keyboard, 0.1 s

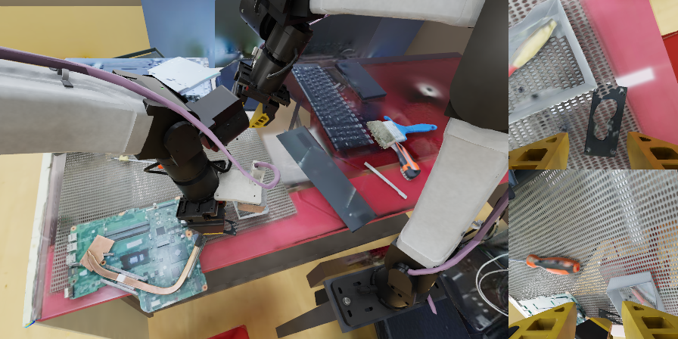R 24 340 381, -33 94 -10, 94 32 -9, 30. L -10 422 214, 33 94 -2, -4 -1 -100, 39. Camera 463, 10 79 60, 99 -13 0

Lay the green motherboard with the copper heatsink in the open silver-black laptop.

R> d4 f3 s5 q1 l1 x6
